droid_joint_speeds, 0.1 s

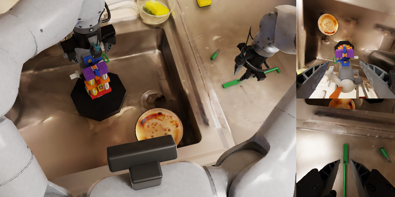R joints 41 -47 -94 -79 54 -27 49, 386 -394 197, -3 26 -97, 99 15 1, 27. L joints -52 -81 54 -83 -42 -35 -65, 446 74 384, 5 4 -100, -25 97 3, 80. Camera -71 19 1115, 43 -9 -90, -21 -98 0

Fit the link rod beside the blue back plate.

[-0.23, -0.01, 0.07, 0.02, -0.05, 0.03, -0.19, 0.67, 0.00, 0.00, 0.00, 0.00, 0.00, 0.00, 0.00, 0.01]
